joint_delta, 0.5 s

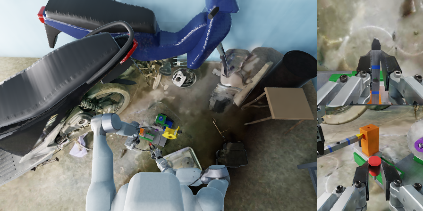R joints -35 63 -74 79 43 28 44, 400 55 141, 81 50 -31, 53 -85 0, 16. L joints -32 -83 135 -82 27 -22 10, 403 182 124, -8 4 -100, 36 93 1, 12. Camera 58 -6 1557, 44 0 -90, 2 -100 1

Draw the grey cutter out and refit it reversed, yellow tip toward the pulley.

R500500500500500500500484 L523535438529534461535488
